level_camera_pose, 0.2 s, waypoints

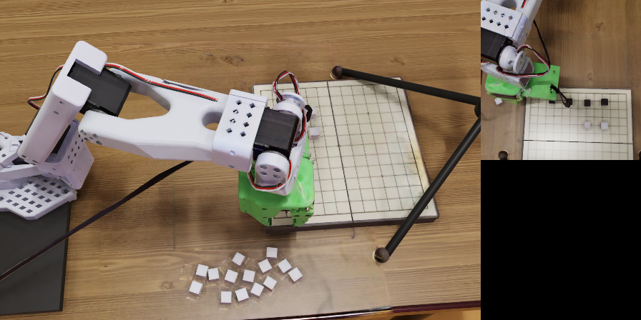R 44 471 175, 6 100 -2, -100 6 5, 22. Camera 526, 0 89 46, 100 0 0
R511618294506600498400506505022

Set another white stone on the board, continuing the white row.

R509621290502600499400502508023
